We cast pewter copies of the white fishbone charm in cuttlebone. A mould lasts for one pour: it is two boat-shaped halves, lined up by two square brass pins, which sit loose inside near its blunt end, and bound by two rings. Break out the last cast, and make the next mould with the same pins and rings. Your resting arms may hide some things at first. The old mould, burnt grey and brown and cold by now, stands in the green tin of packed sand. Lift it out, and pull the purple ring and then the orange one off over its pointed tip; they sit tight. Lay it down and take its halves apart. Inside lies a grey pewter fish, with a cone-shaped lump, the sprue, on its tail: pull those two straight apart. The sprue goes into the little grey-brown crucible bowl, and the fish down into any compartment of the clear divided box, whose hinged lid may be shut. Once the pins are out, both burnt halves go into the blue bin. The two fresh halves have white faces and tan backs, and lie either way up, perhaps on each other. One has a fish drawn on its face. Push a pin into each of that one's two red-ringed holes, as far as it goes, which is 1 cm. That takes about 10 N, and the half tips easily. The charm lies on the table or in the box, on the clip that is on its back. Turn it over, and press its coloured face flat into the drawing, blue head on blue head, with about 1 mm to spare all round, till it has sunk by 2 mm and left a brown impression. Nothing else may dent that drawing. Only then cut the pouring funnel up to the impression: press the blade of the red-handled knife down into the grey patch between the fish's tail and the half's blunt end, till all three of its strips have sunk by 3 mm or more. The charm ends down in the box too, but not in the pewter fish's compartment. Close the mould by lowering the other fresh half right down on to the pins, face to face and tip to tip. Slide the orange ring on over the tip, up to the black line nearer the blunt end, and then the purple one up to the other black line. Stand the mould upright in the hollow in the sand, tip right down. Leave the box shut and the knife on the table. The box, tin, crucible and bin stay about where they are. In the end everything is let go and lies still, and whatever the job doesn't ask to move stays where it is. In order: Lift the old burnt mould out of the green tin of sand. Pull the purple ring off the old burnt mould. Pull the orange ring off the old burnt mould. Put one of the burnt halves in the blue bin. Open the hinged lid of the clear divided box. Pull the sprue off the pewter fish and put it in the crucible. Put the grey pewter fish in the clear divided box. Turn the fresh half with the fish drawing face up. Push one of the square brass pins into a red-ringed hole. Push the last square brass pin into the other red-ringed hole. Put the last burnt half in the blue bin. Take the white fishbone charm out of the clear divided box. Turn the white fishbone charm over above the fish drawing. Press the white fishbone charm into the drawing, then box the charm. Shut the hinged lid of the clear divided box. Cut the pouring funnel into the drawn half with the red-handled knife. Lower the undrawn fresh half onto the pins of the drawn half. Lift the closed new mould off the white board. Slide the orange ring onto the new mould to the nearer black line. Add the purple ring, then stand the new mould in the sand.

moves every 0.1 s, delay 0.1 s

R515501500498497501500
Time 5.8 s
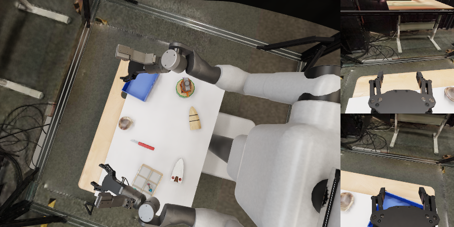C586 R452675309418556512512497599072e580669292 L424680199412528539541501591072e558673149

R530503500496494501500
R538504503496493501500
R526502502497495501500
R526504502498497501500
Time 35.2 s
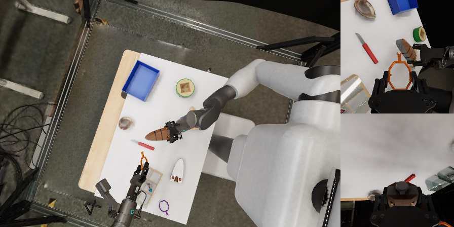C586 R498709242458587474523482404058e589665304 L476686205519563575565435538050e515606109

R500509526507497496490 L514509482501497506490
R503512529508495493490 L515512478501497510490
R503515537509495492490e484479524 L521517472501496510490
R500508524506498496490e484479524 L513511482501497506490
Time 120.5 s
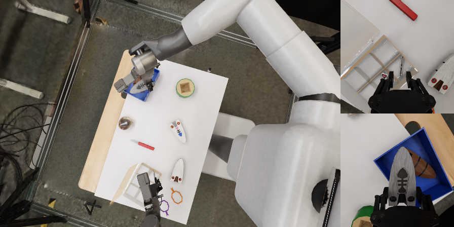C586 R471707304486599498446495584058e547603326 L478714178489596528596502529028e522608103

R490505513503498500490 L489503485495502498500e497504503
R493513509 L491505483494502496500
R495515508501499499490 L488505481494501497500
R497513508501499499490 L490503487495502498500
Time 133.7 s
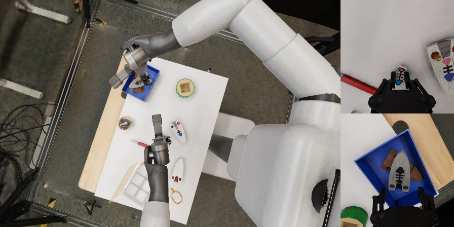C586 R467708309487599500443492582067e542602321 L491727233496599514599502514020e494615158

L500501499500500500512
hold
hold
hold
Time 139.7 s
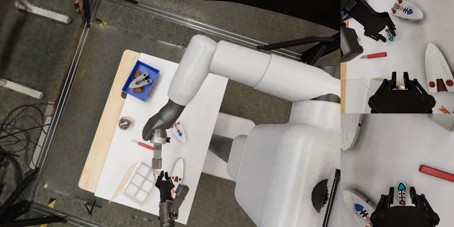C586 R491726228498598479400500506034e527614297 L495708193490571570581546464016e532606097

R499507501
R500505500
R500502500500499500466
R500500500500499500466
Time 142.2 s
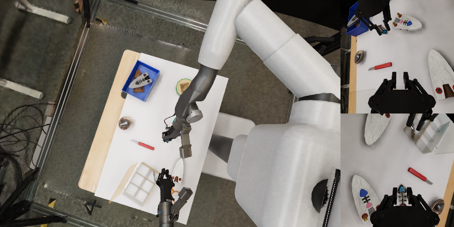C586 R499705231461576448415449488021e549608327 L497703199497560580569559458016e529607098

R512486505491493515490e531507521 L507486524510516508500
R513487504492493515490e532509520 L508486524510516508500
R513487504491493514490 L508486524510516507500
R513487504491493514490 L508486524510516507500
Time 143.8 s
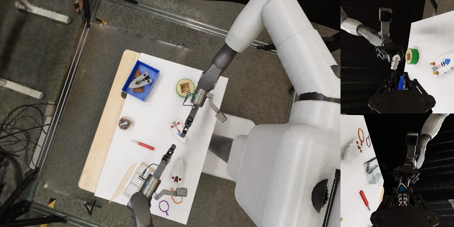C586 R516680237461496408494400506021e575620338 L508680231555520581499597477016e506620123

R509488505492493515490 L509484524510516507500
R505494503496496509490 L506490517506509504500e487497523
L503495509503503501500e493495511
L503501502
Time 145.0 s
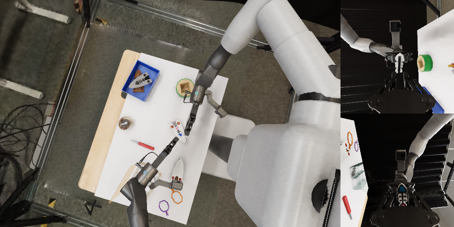C586 R519677238468485407507401513021e573622337 L510676237564517575490599487016e501620132

hold
L502500502501500502500
L504501504501501503500
L504500504
L504500504502501502500
L505500505503501503500
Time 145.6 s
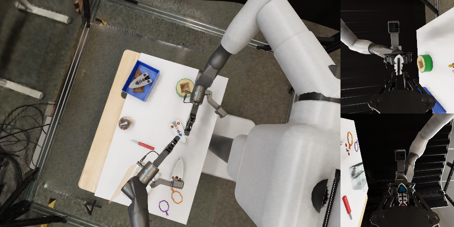C586 R519677238468485407507401513021e573622337 L512676238564518574486598488016e501620132

L505500504e497495504
L504500503e496494504
L503501502
L503501503
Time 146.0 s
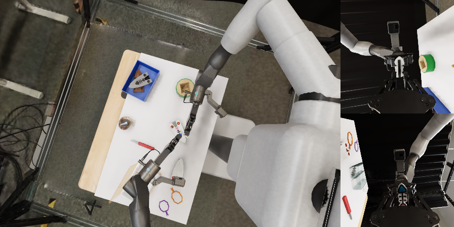C586 R519677238468485407507401513021e573622337 L513676240565518574485598490016e500619133

L503501504
L504501503
L504500503
L503500503
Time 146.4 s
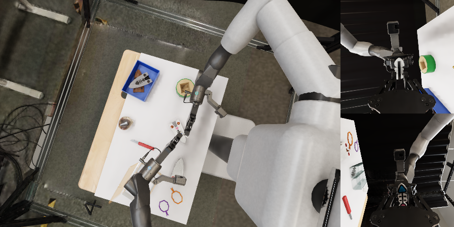C586 R519677238468485407507401513021e573622337 L514677241565518574485598490016e500619134

L503500504
L503501504
L503501503
L503500503e498496503
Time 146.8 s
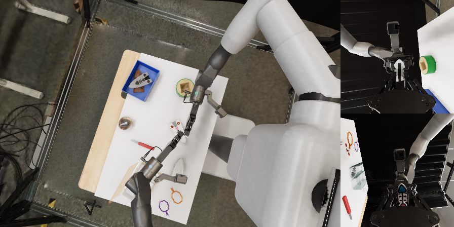C586 R519677238468485407507401513021e573622337 L515677242565518574485598490016e500620135

L504500504e498496503
L500500500
L500500500
hold
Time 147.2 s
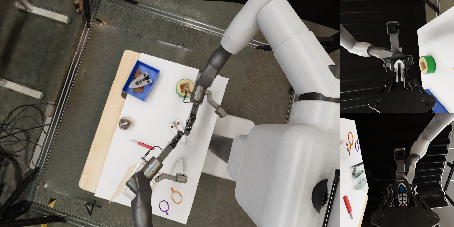C586 R519677239467486407507401513021e573622337 L515678242565518574485598490016e499619135

hold
L501500501
L502500502
L502500502500500500494
L502500503500500500494
L503500502
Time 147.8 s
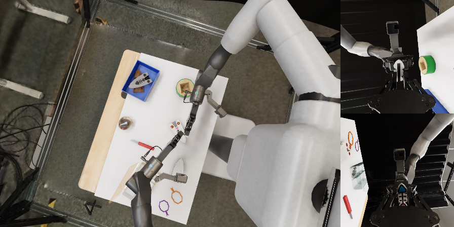C586 R519677239467486407507401513021e573622337 L515678243564518574485598489012e499619135

L502499502
L502499502500500500489
L502499502500500500490
R500498500 L502500501500500500493
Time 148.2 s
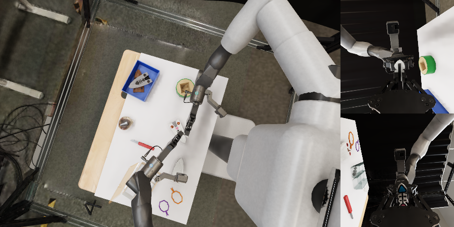C586 R519678239467486406507401512021e573622337 L516678243564518574485598489008e499619136

R500498499 L501500501500500500493
R500498499 L501499501500500500493
R500498499
R500498499
R500498499
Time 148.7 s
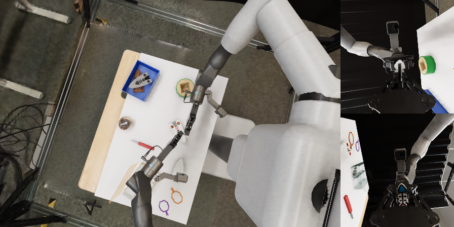C586 R519678239467486406507401512021e573622337 L516678243564518574485598489008e499619136

R500498499
R500498499
R500498499
R500498499
R500498499
R500498499499500500516
R500498499499500500516
R499498499499500500513
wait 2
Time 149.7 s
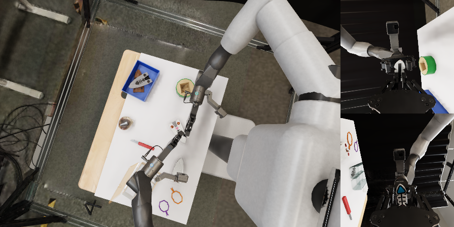C586 R519677238468485407507401513035e573622337 L516678243564518574485598489008e499619136

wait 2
R502502507
R504502512
R505504514
R503503509
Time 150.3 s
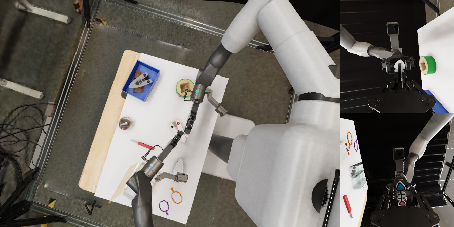C586 R520677242467484407507401514035e574622337 L516678243564518574485598489007e499619136

R502502507
R503502507e510502502
R503502508e511502502
R502502508
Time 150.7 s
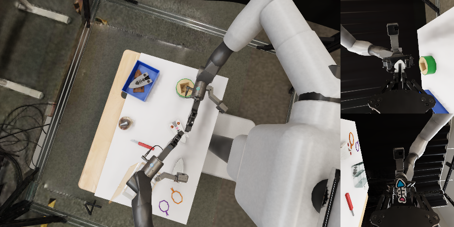C586 R521678244468485407507401514035e576622338 L516678243564518574485598489007e499619136

R502502508
R502502507
R502501504
R502501502
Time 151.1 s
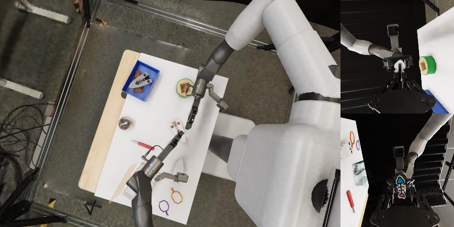C586 R521678246467485407507401514035e578621338 L516678243564518574485598489007e499619136

hold
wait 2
R515496504501500499500 L500508501496501506494
R528490507501501497500 L499515501491503511494
R523491505 L499510501493503509494
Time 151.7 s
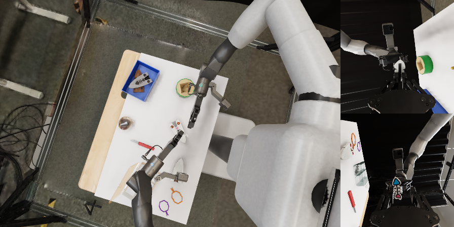C586 R527676248467486407505401513035e582619339 L515681243563528572477596483007e499618136

R523490504500501498500 L500510502493503509494
R528488506501501497500 L500515502490503511494
R523491505 L501510502493503508494
R509494502 L501511502492504509494
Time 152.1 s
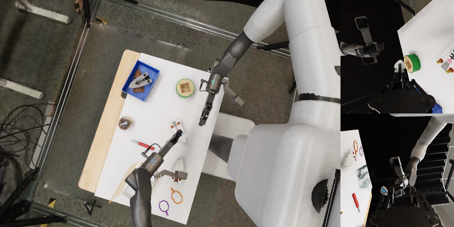C586 R537673250465488407501401512035e592614342 L515686244561543566464590475007e497614138

R501498500 L500518502489504513494
L500517503488505515494
L500517503488505515494
Re505503500 L500517503488505514494
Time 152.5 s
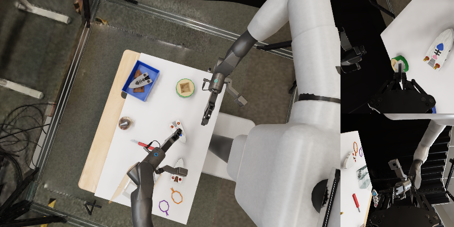C586 R537672250465488407501401512035e594613342 L513694245553565554446575462007e495609143

Re505503500 L501518503488505514494
L500518502488505515494
L500518502488505515494
L500518503488505515494
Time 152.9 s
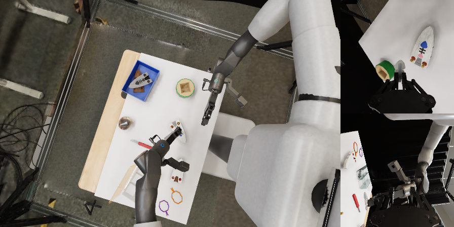C586 R537672250465488407501401512035e595614342 L512701245539583539430554454007e493605153

L500519503488506514494
L500519502488506514494
L498519502488505515494
L500511502493503509494
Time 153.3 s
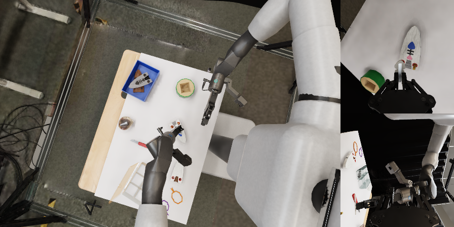C586 R537672250465488407502401512035e595614342 L512709246523595521418530452007e492602165

L500509502493503508494
L497512500492502509494
L500511503493503509494
L499507501496502505494
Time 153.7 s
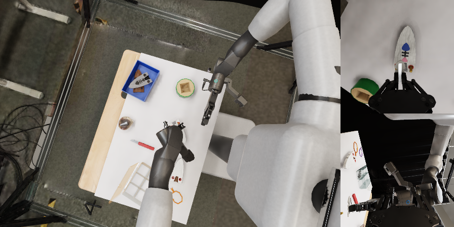C586 R537672250465488407502401512035e595614342 L511713246512599511414516452007e493602174

L500506501496502504494e502511507
L498507500495501505494e502514508
L503508503496502505494
L502508503496502505494
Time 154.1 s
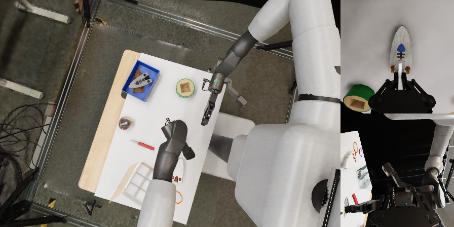C586 R537672250465488407502401512035e595614342 L510716247505600505412507453007e495605178

L500508502495502506494
L500505501496502504494e503514505
L501502501e500513498
L502501501
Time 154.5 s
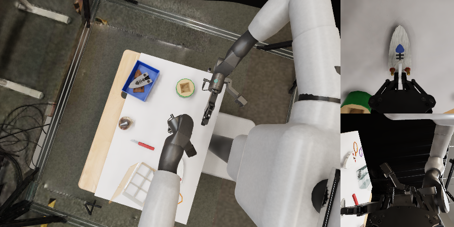C586 R537672250465488407502401512035e595614342 L512717248500600500410500455007e496608182

L496501498
L496501497
L496501497
L497500498
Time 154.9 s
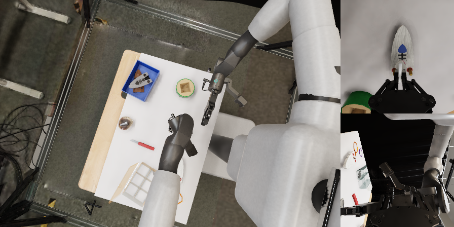C586 R537672250465488407502401512035e595614342 L511718247500600500411500455007e496609182

hold
hold
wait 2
L502503493
L505505488
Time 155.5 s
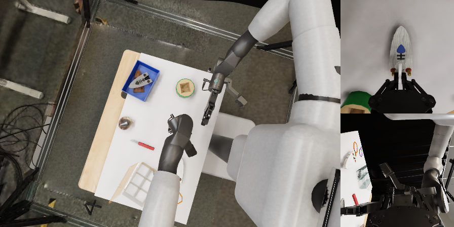C586 R537672250465488407502401512035e595614342 L511718247500600500411500455007e496609181

L507505486
L506504489500499500494e498512486
L503503493e499513488
L505505497
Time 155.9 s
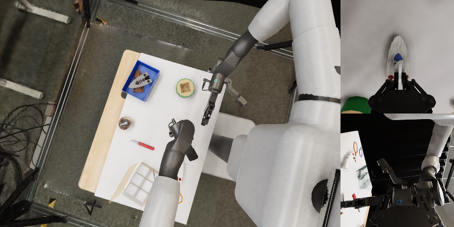C586 R537672250465488407502401512035e595614342 L512720242499600500411499454007e495611177

L503506499
L502507498
L502506498
L502506498e501512494
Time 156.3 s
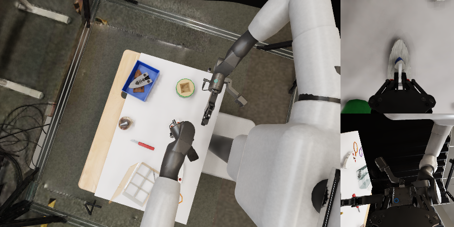C586 R537672250465488407502401512035e595614342 L513722241499600500411499454007e495614176

L501506499e502514494
L502504500
hold
hold
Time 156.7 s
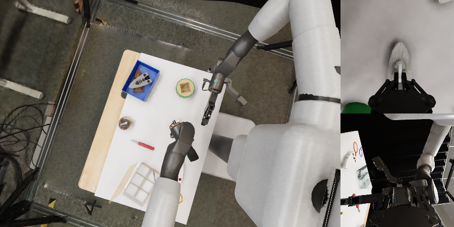C586 R537672250465488407502401512035e595614342 L513723241499600500411500454007e495617174

hold
hold
L500501501
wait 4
L500500501
L500501502
hold
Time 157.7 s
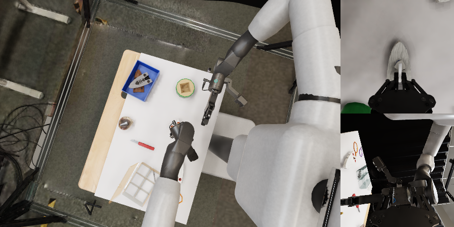C586 R537672250465488407502401512035e595614342 L512724241499600500412499453007e495618174

hold
L502500501
L502500501
L502500501
L502500501
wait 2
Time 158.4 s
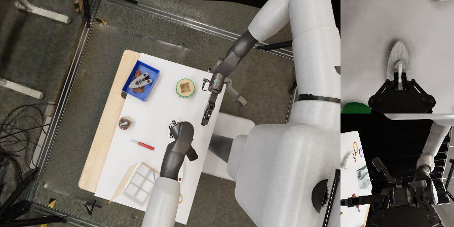C586 R537672250465488407502401512035e595614342 L513724241499600500411500454007e495618175

hold
hold
L500500501
L499501501
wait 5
L499501501
hold
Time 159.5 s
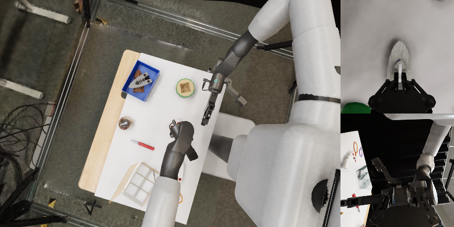C586 R537672250465488407502401512035e595614342 L512724242499600500411500454007e496618175

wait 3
L500498500
L501496500
L501498500
L500501500
